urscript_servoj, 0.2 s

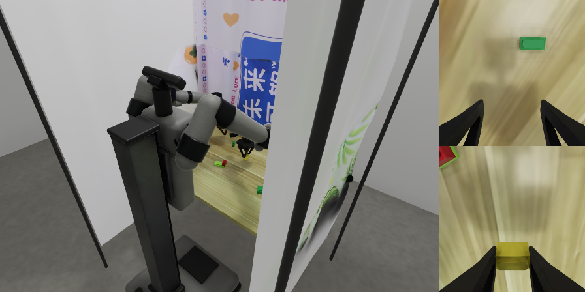R joints -51 22 -68 -93 -15 63 -70, 446 -48 76, -6 0 -100, 99 -8 -6, 30. L joints -52 27 -52 -67 3 49 -56, 561 182 84, 9 -15 -98, -87 -49 -1, 55. Camera -524 -661 912, 64 52 -56, 63 -77 0
servoj([-0.8903, 0.3835, -1.1799, -1.6233, -0.2605, 1.1038, -1.2131]) # right
rq_move(169) # right
servoj([-0.9099, 0.4687, -0.9076, -1.1664, 0.0575, 0.8479, -0.9750]) # left
rq_move(100) # left

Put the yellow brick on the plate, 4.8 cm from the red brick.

servoj([-0.9096, 0.3624, -1.2164, -1.6583, -0.2616, 1.0953, -1.2258]) # right
rq_move(185) # right
rq_move(97) # left
